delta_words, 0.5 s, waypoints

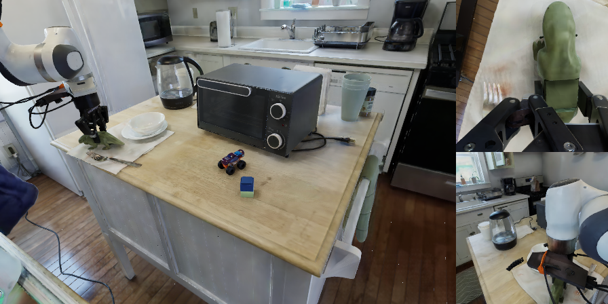R -470 402 779, 1 100 -1, 17 1 99, 40. Camera 442, -3 53 85, 100 6 0

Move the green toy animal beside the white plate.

R left 2 up 2 away 4 cw 1 open 28
